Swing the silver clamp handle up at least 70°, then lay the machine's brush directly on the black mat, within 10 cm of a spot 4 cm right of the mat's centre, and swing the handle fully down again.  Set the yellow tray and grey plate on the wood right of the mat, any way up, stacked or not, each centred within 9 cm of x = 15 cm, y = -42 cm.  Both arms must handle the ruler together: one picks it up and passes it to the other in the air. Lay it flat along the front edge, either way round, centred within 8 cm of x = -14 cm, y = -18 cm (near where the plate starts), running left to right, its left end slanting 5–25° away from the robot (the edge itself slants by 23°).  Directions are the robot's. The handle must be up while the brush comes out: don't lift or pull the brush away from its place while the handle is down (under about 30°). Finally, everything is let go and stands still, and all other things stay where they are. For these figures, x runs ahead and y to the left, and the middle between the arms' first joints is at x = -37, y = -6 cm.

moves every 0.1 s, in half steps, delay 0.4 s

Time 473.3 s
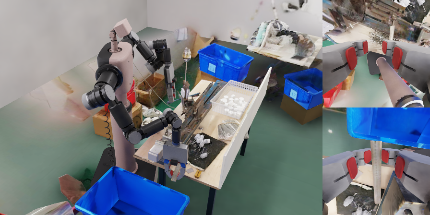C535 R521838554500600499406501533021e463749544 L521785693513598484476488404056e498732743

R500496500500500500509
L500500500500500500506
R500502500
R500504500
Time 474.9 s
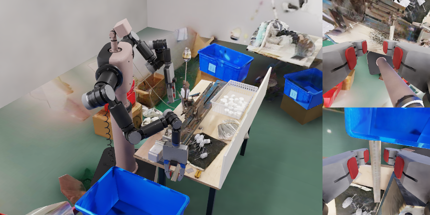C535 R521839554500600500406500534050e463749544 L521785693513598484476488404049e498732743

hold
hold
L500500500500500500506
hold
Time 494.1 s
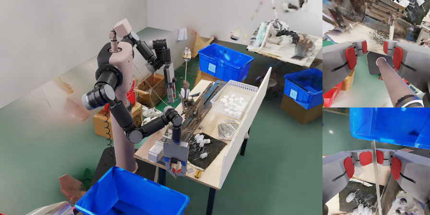C535 R521833553500600499406500534000e465747544 L521785693513598484475487404052e498733744

L500500500500500500506
hold
hold
hold
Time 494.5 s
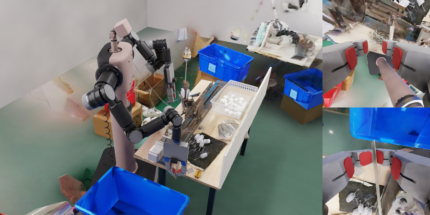C535 R521833553500600499406500534000e465747544 L521785693513598484475487404056e498733744

hold
L500500500500500500506
hold
L500500500500500500505
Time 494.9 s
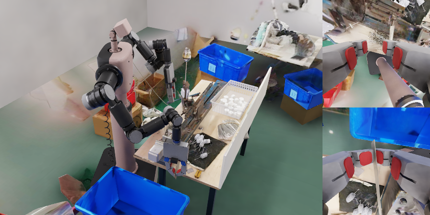C535 R521833553500600499406500534000e465747544 L521785693513598484475487404050e498733744

hold
hold
hold
hold
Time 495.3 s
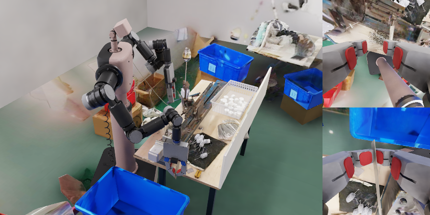C535 R521833553500600499406500534000e465747544 L521785693513598484475487404052e498733744

L500500500500500500506
hold
hold
hold
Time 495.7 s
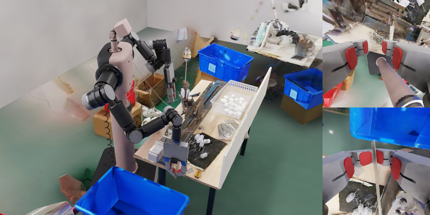C535 R521833553500600499406500534000e465747544 L521785693513598484475487404056e498733744

hold
L500500500500500500506
hold
hold
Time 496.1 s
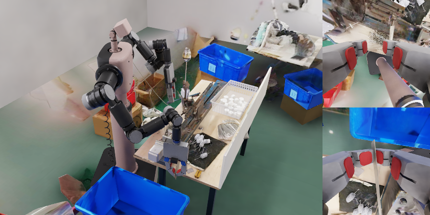C535 R521833553500600499406500534000e465747544 L521785693513598484475487404050e498733744

hold
hold
L500500500500500500506
hold
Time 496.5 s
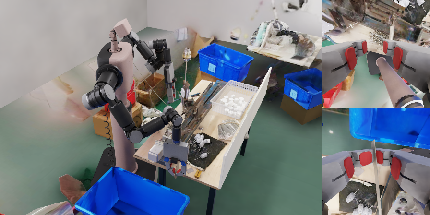C535 R521833553500600499406500534000e465747544 L521785693513598484475487404053e498733744

hold
hold
hold
hold
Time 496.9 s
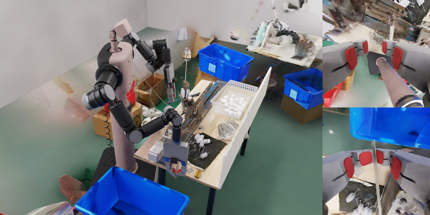C535 R521833553500600499406500534000e465747544 L521785693513598484475487404056e498733744

hold
L500500500500500500506
hold
hold
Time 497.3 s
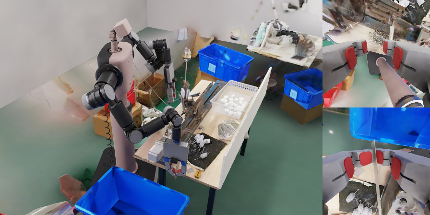C535 R521833553500600499406500534000e465747544 L521785693513598484475487404049e498733744

hold
hold
L500500500500500500506
hold
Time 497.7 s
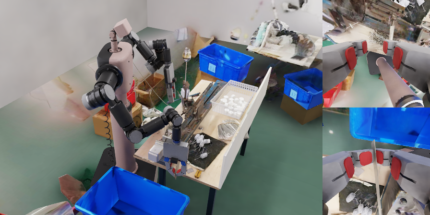C535 R521833553500600499406500534000e465747544 L521785693513598484475487404054e498733744

hold
hold
hold
L500500500500500500506
